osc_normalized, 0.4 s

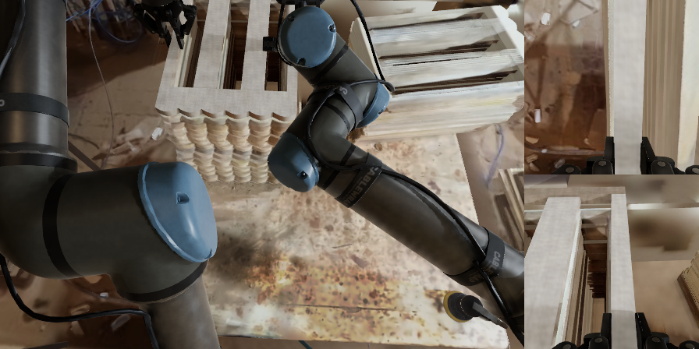R 746 175 332, 73 -2 -68, -2 -100 0, 23. L 754 450 329, 0 0 -100, -2 -100 0, 23. Camera 190 222 835, 41 2 -91, 4 -100 -1

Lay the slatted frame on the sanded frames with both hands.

[0.010, 0.003, -0.026, 0.000, 0.000, 0.000, 1.00, 0.008, 0.000, -0.022, 0.004, -0.002, 0.007, 1.00]
